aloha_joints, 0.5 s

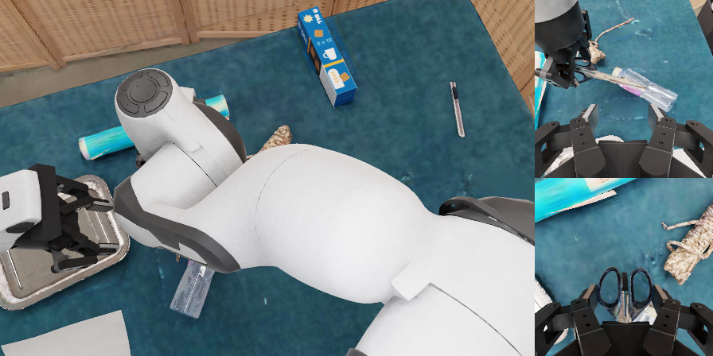R joints 36 21 -3 -117 -1 140 4, 509 71 116, 3 -1 -100, -27 -96 0, 60. L joints -12 -13 20 -147 -37 122 77, 415 196 222, 0 -59 -81, -100 0 0, 56. Camera 169 3 995, 33 -8 -94, -23 -97 0
[-0.202, -0.235, 0.355, -2.560, -0.653, 2.135, 1.339, 0.65, 0.627, 0.373, -0.056, -2.045, -0.009, 2.438, 0.072, 0.70]

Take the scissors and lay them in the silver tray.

[-0.221, -0.076, 0.400, -2.485, -0.836, 2.065, 1.507, 0.57, 0.696, 0.280, -0.105, -2.119, 0.047, 2.391, 0.523, 0.23]
